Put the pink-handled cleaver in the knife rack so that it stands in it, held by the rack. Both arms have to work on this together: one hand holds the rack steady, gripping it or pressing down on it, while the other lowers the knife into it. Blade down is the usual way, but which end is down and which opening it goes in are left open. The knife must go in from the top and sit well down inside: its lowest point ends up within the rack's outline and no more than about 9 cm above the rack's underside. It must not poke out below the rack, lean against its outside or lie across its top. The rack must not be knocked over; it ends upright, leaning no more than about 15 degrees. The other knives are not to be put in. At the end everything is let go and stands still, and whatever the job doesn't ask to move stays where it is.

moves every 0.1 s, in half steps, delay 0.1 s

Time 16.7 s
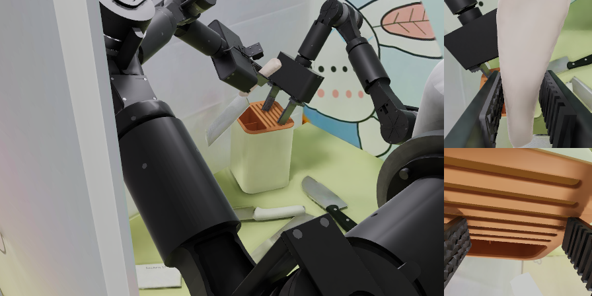C535 R535674534455586476549501413065e600650482 L525629509567557548537531412025e460571391

R503504500e513506509 L500444548505474461490
R503504500e515506513 L503452545503474463490
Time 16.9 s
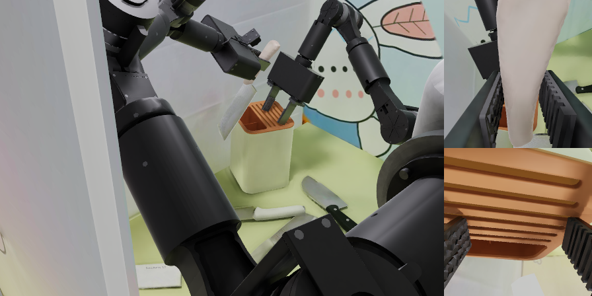C535 R534674534455586476549501413065e601650483 L525622515569546556549527417025e460571390

R504506501 L501460544503474460490
R501504501 L497466543505476459490e496526502
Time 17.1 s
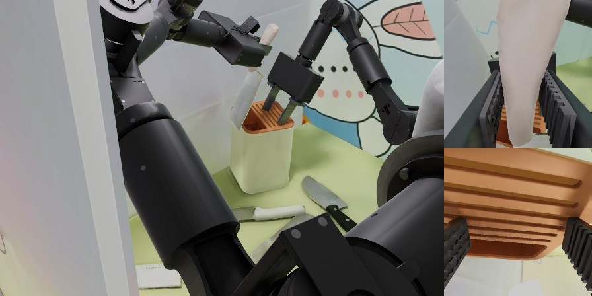C535 R535674534455586476549501413065e602651483 L525617521568535564562520424025e459574390

L490486539505476461490e497536503
R503504500 L478506540502478467490
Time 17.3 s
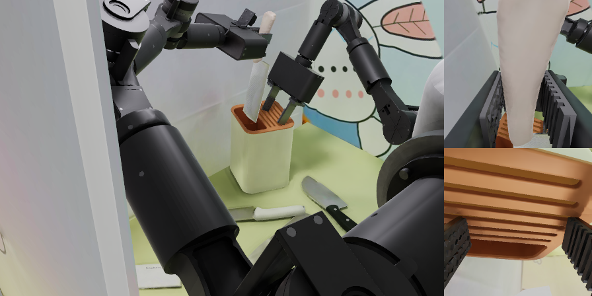C535 R535674534455586476549501413065e602651483 L523614526565523572572511431025e459578391

R503504500 L477520525501486474490
R503504500 L477530514500490484490
